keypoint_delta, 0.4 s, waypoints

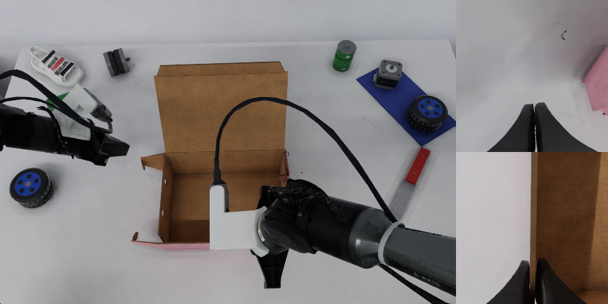R 42 642 196, -12 98 16, -1 -16 99, 2. L -213 648 376, 67 71 23, 61 -36 -71, 0. Camera 706, -2 87 49, 100 2 0

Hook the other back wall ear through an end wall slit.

R495500529493499464492506456 L500500500
